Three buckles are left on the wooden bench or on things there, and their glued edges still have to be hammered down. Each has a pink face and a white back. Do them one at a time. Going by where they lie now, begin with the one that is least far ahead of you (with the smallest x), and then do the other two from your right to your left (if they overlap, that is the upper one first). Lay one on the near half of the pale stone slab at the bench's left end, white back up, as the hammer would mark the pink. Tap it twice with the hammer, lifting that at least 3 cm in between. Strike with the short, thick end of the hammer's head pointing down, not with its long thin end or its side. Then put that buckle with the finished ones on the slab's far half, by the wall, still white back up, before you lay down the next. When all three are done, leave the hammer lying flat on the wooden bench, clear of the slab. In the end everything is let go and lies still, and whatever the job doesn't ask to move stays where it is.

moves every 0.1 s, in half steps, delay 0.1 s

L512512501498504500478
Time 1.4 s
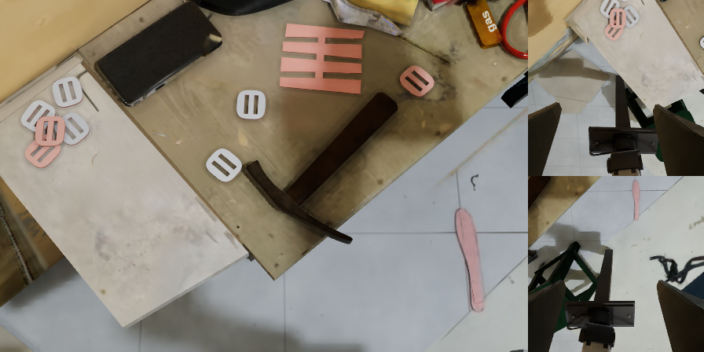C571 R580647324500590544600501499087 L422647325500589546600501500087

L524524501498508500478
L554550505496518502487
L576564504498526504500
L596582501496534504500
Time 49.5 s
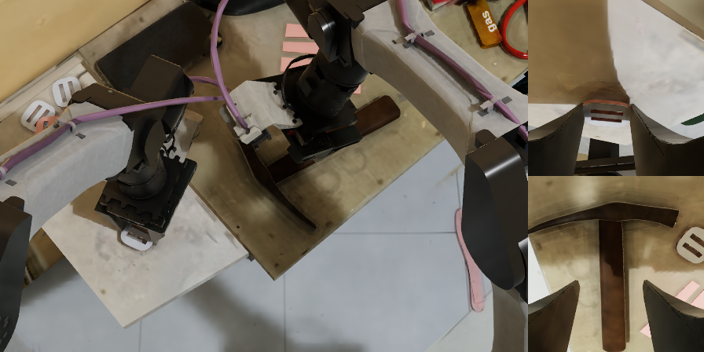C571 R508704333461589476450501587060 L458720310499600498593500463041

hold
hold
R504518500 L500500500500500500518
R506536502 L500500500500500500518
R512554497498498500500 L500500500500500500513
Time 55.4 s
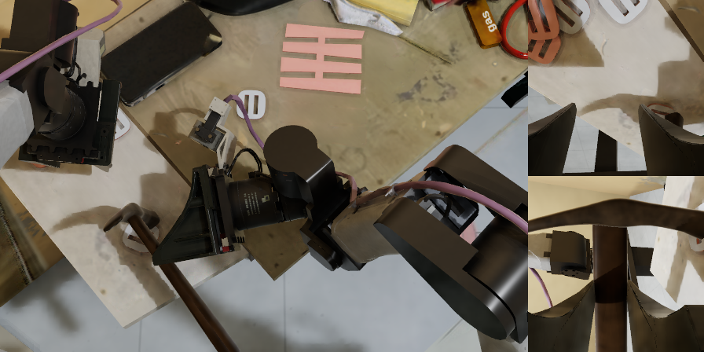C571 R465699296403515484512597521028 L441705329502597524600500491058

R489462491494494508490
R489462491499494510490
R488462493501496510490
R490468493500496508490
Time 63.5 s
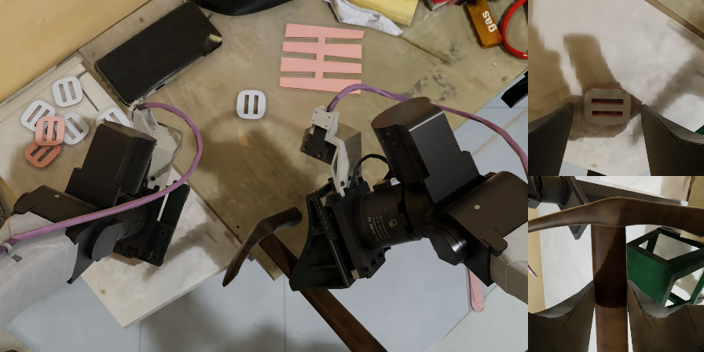C571 R505687288419559493547571553028 L458720310515592537593500463063

L500508496
L500508496
L500506496
L500506498
L500506498
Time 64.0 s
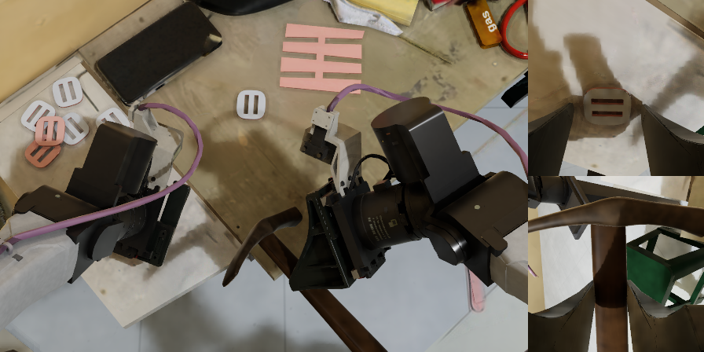C571 R505687288419559493547571553028 L458720310515592537593500463063

L500506498
L500506498
L500506498
L500506498
L500506498
L500504498
L500506498
L500506498
L500502500
L500500500
L500500502498500500469
L500500502498500500469
L500498500498500500482
L500498500498500500492
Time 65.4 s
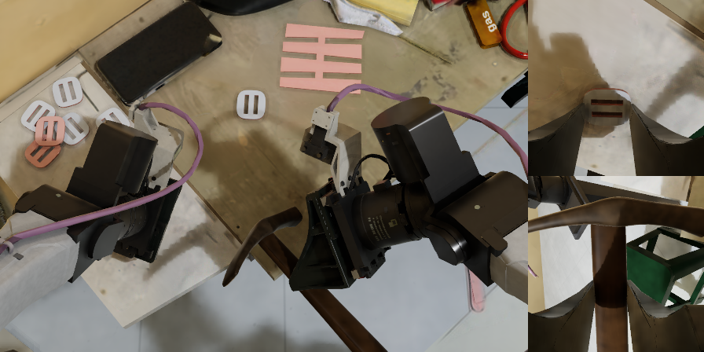C571 R505687288419559493547571553028 L458720310515592537593500463041

L500498500498500500492
L500498500498500500492
L500488500
L500478500
L489452517500508500490
L480426539504516498490
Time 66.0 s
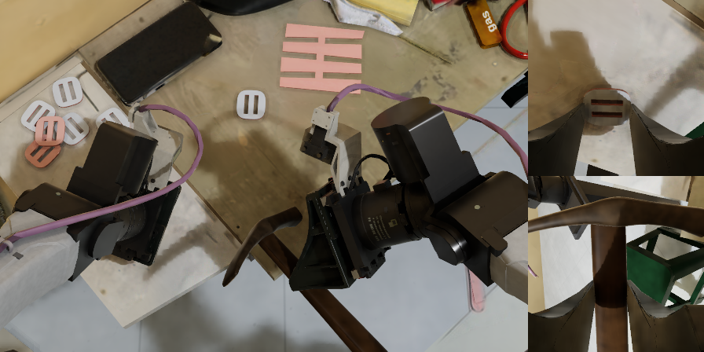C571 R505687288419559493547571553028 L456720307512594532593501463041

L462414580510534493490
L450416607514552491490
L436454614512566491490
L434488610512578493490
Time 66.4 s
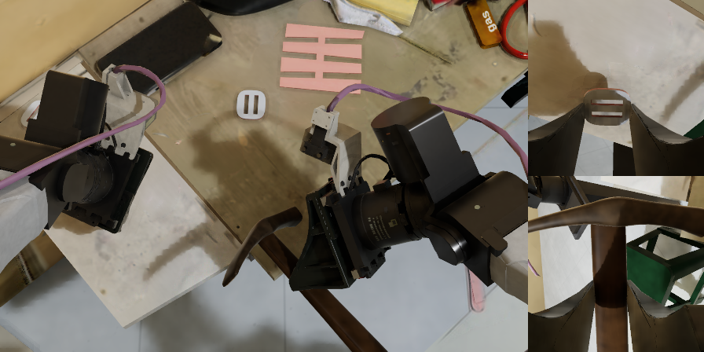C571 R505687288419559493547571553028 L446710319517594529588499452041

L445516593512574493490
L458528580514566493490
L479524559514550493490
L493518546516534493490
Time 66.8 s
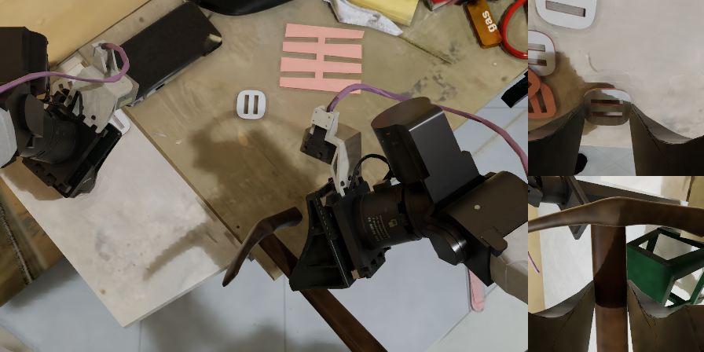C571 R505687288419559493547571553028 L437718329526594520571496430041

L502502536516520493490
L504492528514512493490
L503492518508508496490
L503492514506506496490
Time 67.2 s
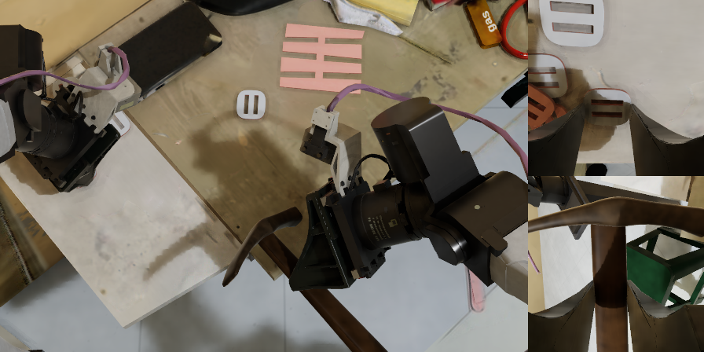C571 R505687288419559493547571553028 L437720332528593522566498425041

L503492514506504496490
L503492514506504496490
L503490514506504496490
L503492514506502496490
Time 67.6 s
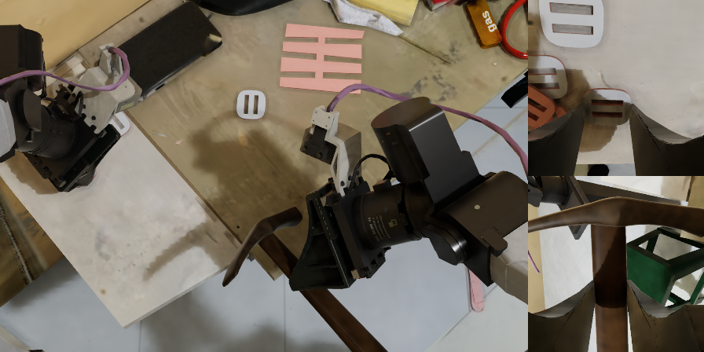C571 R505687288419559493547571553028 L437720332529593522565498424041

L501492514506502496490
L501492510
L500492508
L500492506
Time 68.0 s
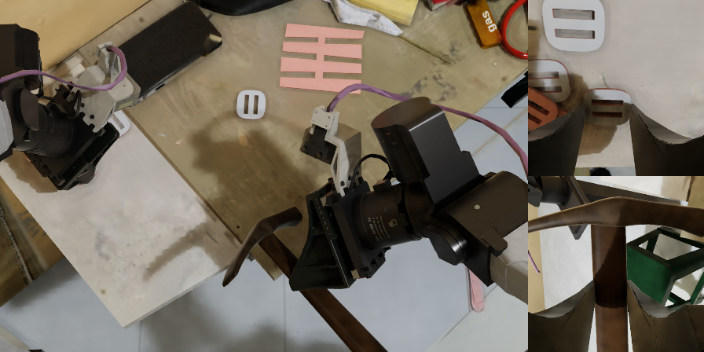C571 R505687288419559493547571553028 L437720333531592523564498423041

L498494506
L498496504
hold
hold
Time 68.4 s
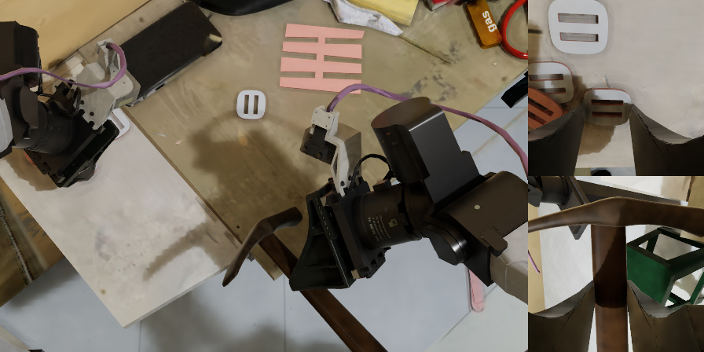C571 R505687288419559493547571553028 L437719333531592524564498423041

hold
L498498500500500500516
L498498500500500500516
L500498500500500500512
hold
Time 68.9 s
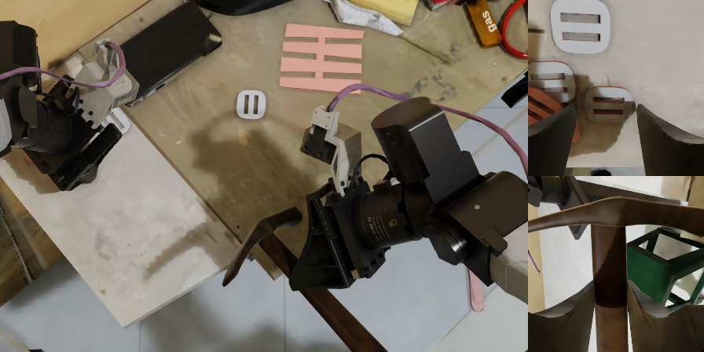C571 R505687288419559493547571553028 L437719334531592524564499423055

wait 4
L500484498
L500470498
L504460504502498500500
L507456512506496502500
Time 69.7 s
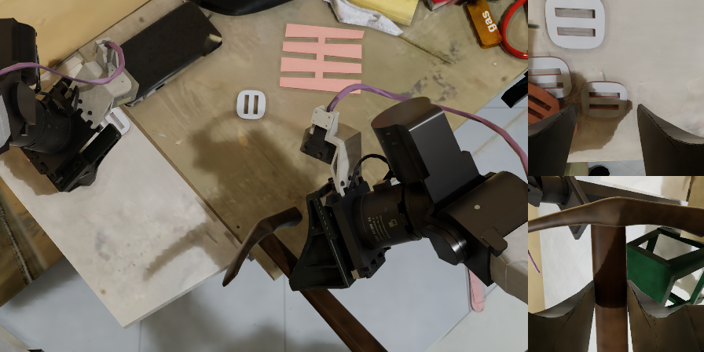C571 R505687288419559493547571553028 L437716333531592522564497423056

L541454520504482502506
L572456526498468502506
L614464536494448504500
L632476541492428504500
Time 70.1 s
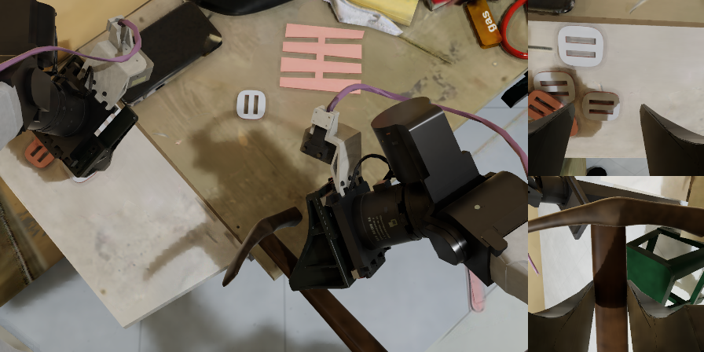C571 R505687288419559493547571553028 L448708338529592527569499428061

L647492544486412507500
L649504546484402507500
L641504548486400509500
L633502551490400509500
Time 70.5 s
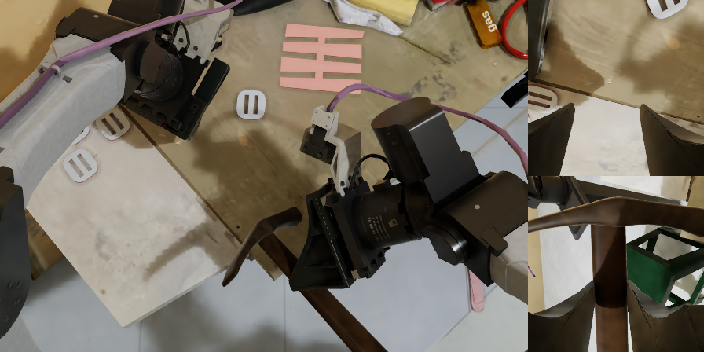C571 R505687288419559493547571553028 L476706345517595527589496455061

L599502545496416508500
L570506538500432508500
L531508522502454506500
L509510516504470506500
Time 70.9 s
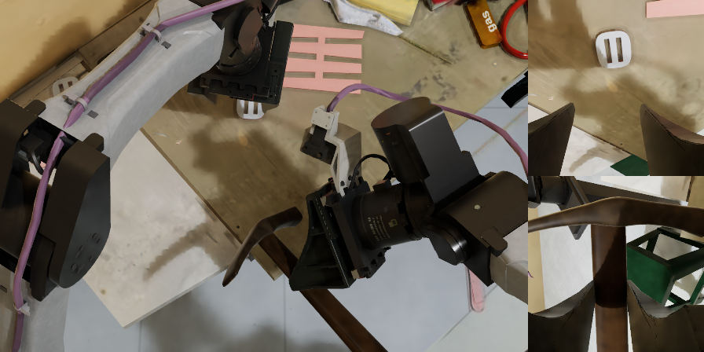C571 R505687288419559493547571553028 L491704350507596527598497483061

L494514506502482508500
L492514506500488508500
L492514504500490508500
L494516504500492508500
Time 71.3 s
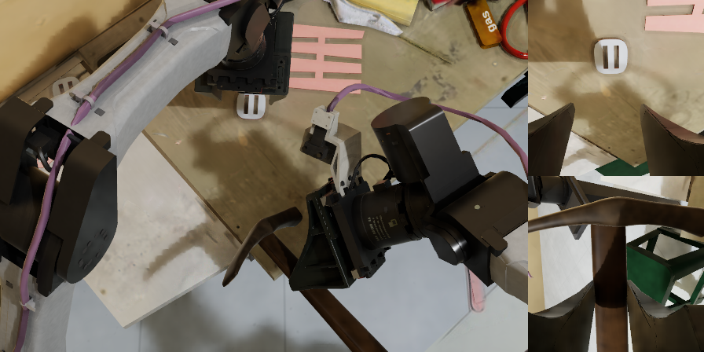C571 R505687288419559493547571553028 L491704351505596529600498492061

L494514502500496506500
L496510500
hold
hold
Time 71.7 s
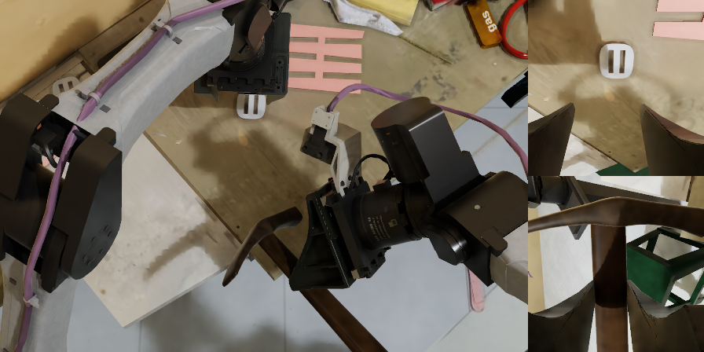C571 R505687288419559493547571553028 L490706352501596529600500494061

L502502498
L502502498
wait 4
L500502496
L500502496
L500522502
L502540508
L500560508
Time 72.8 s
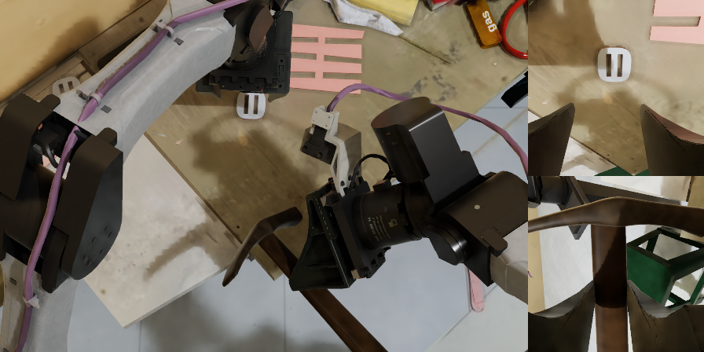C571 R505687288419559493547571553028 L491706353502595531600499494061

L498570506494498504500
L498564504494498504500
L498554506494498502500
L498540504
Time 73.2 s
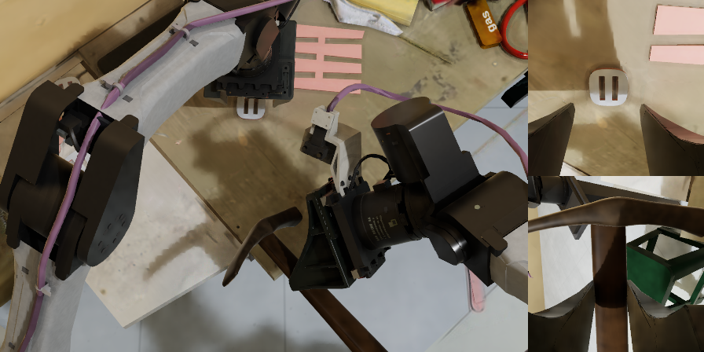C571 R505687288419559493547571553028 L493716355502595530600500494061

L496532504
L498522504
L498518502
L498514502
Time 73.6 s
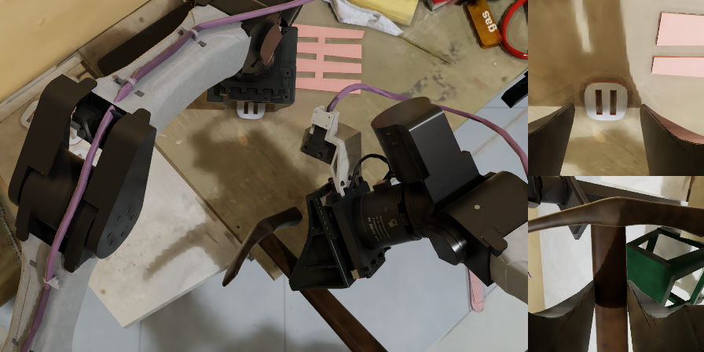C571 R505687288419559493547571553028 L493720356501596529600500494061

L496508502
L496508500
L496506500
L496506500
L496506500
L498506500
L498506498
L498506498
L500506498
L500506498
L498506498
L498506498
L500504498
L500502500
L500502500500500500466
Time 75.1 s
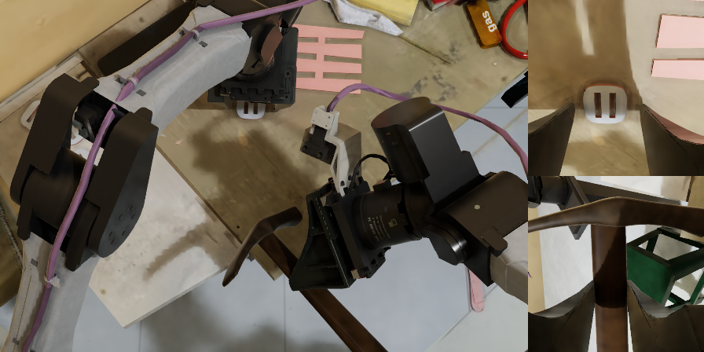C571 R505687288419559493547571553028 L493720356501596529600500494061

L500502500500500500466
L498502498500502502481
L498502498498502502492
L498502498498500502491
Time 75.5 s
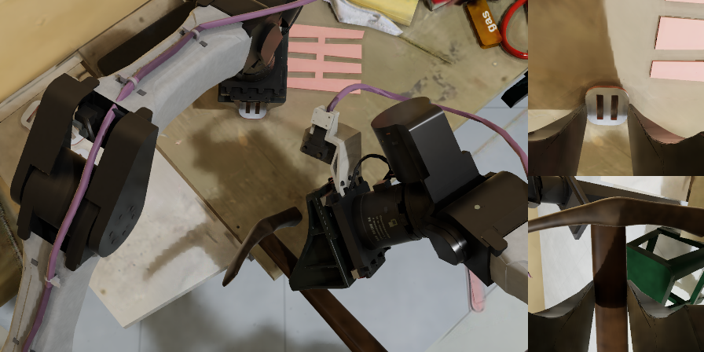C571 R505687289419559493547571553028 L493720356502596530600500494037

L498502498498502502491
L498490498
L498478498
L485454483500516500490
L470432470504530498490
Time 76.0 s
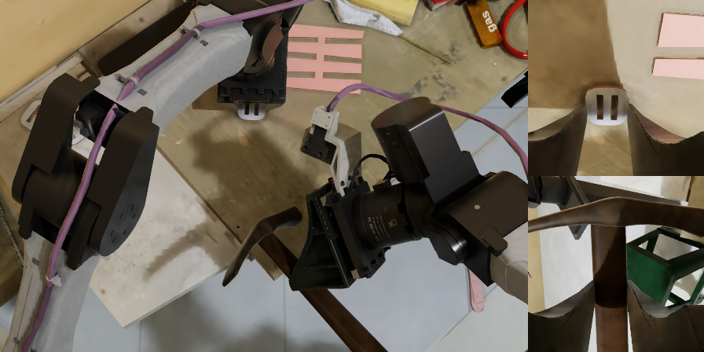C571 R505687288419559493547571553028 L493720355501596528600501494037

L436424425504560498490
L408416397508582496490
L404424387512586491490
L412442387513584489490
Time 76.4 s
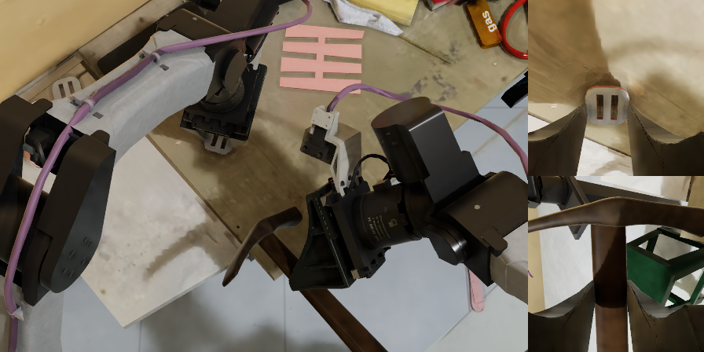C571 R505687289419559493547571553028 L478715337507597522593501464037

L415468380512576491490
L417484376510572491490
L428496394512564491490
L441506413514556491490
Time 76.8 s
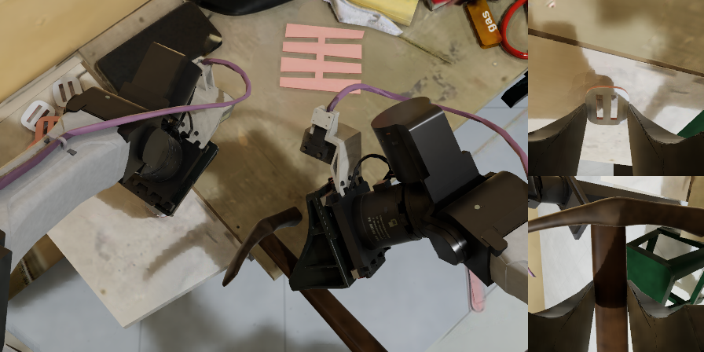C571 R505687289419559493547571553028 L462716315516597517577498436037

L469514452512540491490
L489516481512528493490
L504506504512516491490
L504498504510510493490
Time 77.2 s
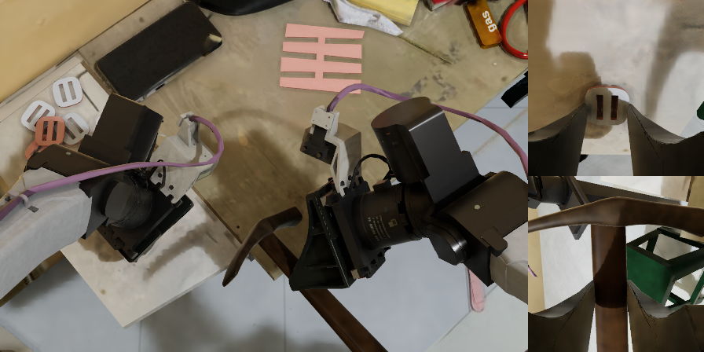C571 R505687289419559493547571553028 L458720308519597515567498426037

L504494504508506494490
L504494502508506494490
L504494502506504494490
L504494502506504494490
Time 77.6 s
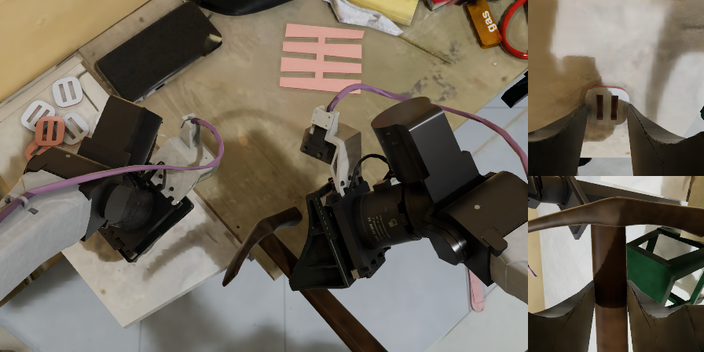C571 R505687289419559493547571553028 L458721308520597516566499425037

L502494502506504494490
L502494500504504496490
L502494500504504496490
L502494500504502496490
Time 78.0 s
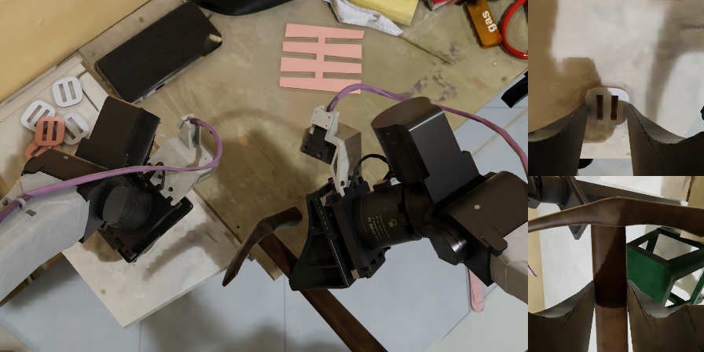C571 R505687289419559493547571553028 L458720308521596517565499424037

L504494500
L504496502
L502496502
L502496502
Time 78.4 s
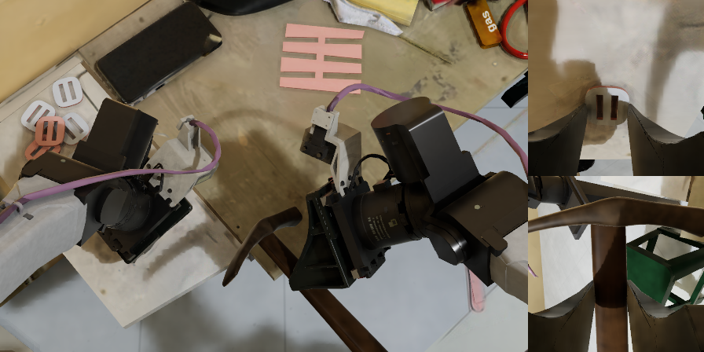C571 R505687289419559493547571553028 L458720308522596518564499423037

L502496502
L502496502
L500496502
L500496504
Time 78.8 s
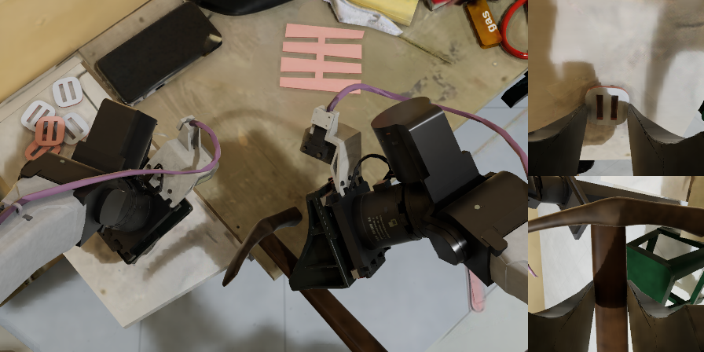C571 R505687289419559493547571553028 L458720308523596517564498423037

L500496502
L498498502
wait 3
L498500502500500502518
L498500502500500502518
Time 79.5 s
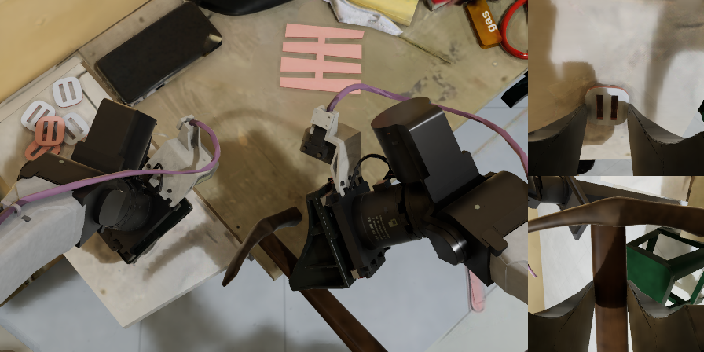C571 R505687289419559493547571553028 L458720308524596518564498423039

L500498502500500502513
hold
hold
hold
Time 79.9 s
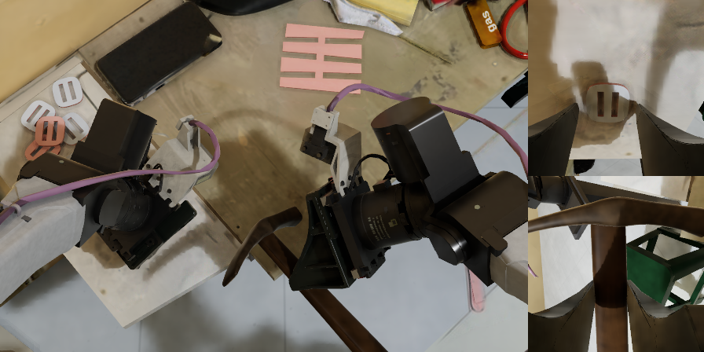C571 R505687289419559493547571553028 L458720308523596518564499423054

hold
L502498504
R484502501496502504490 L502484504
R468504504493504510490 L502468504
R430514506479508521490 L499454510
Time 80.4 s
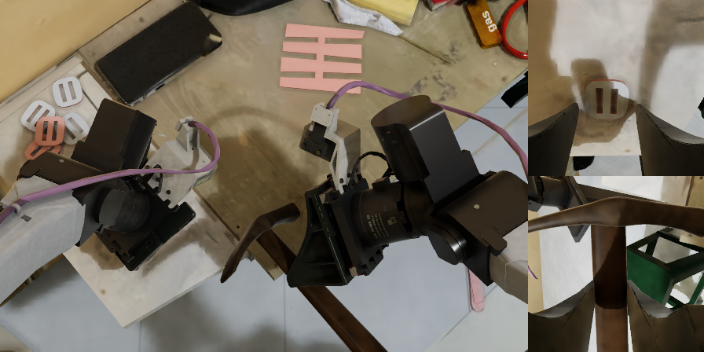C571 R504687291418557496546571554028 L457720307522596516564498424054

R401528493463508528490 L497446518508498498500
R377540485444510533490 L461430528506488498500
R367546481430512536490 L422418536504478500500
R375546481426514532490 L392412548506472502500
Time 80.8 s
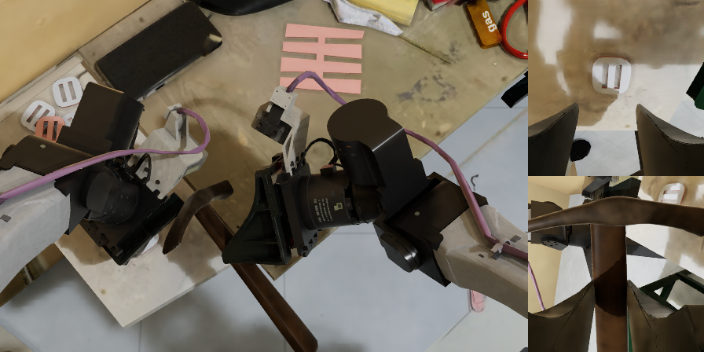C571 R480688296405530496524582552028 L451709308519597515571497430054

R385548484423514526490 L385414550506474502500
R417540490433514516490 L402432543506480502500
R438528503446516507490 L424450536504488502500
R459500516466516506490 L461478520
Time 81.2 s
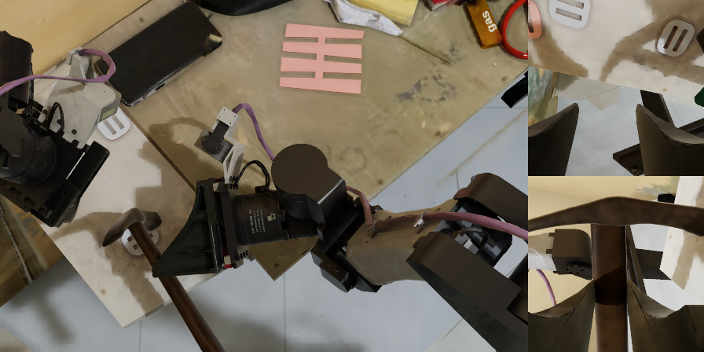C571 R465697292402516490513596523028 L433696314514597519583499444054

R471480522484514507490 L485494513
R483480521492512504490 L496500508502506498500
R487486517496510502490 L498500506
R487488515500510502490 L498500506
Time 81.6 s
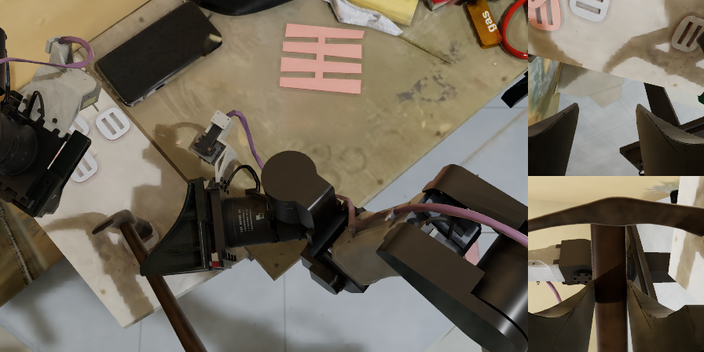C571 R463696293401514491512598516028 L431696315513597519583500444054

R487488517502510504490 L500500506
R491490513502508502490 L500498506
R494494508 L502498506
R496496504 L502498504
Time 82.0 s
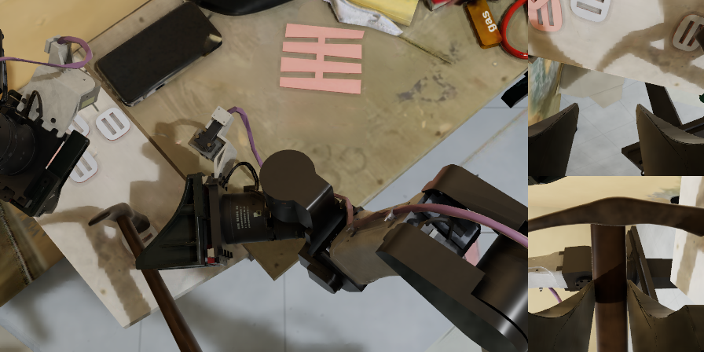C571 R462695295401513495512598516028 L431696315514597519582500443054

hold
hold
hold
hold
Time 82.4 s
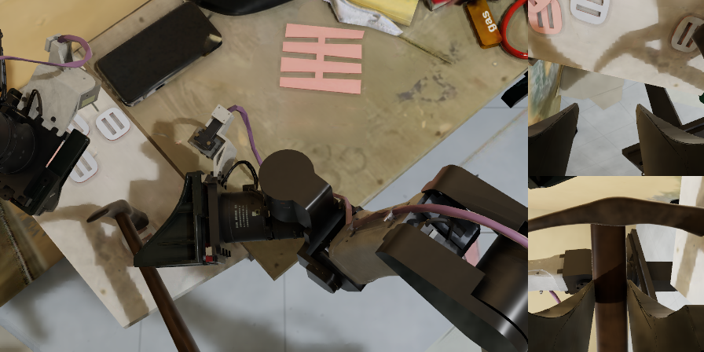C571 R461695295401513496512598516028 L431696316515597519582499442054

L501478490
L505456480
L510414461
L513380451
L514384459510498501500
